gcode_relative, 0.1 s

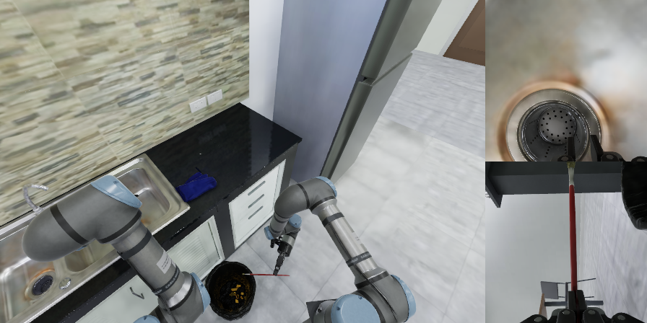R 264 -162 -385, -84 54 1, -1 -1 -100, 5. L 509 580 -155, 3 5 -100, -9 -99 -5, 18. Camera -53 5 872, 68 -3 -73, -8 -100 -3

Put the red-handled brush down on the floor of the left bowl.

T1 G91 G1 X0.0 Y0.0 Z0.0 A0.0 B0.0 C0.0 S0.4
T2 G91 G1 X-8.7 Y2.0 Z9.8 A-2.8 B-0.3 C1.8 S17.8
